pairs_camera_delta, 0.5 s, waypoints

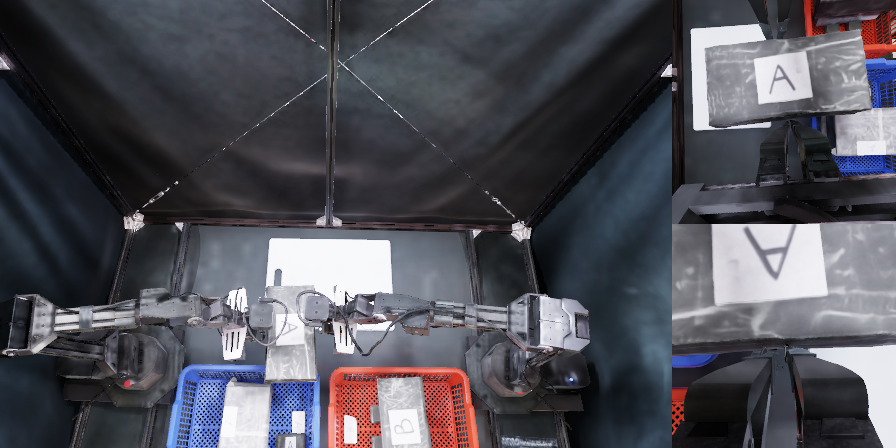R -37 241 1074, -58 37 73, 1 -89 46, 0. L -178 256 1067, 48 41 78, 2 88 -47, 0. Camera 1255, 3 -46 -89

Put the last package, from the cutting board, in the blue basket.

R: position x=-51 y=+70 z=-48 rotation rx=-0.2 ry=-2.3 rz=-0.3 | L: position x=-29 y=+62 z=-42 rotation rx=+0.3 ry=+1.0 rz=+0.1 grip=+1
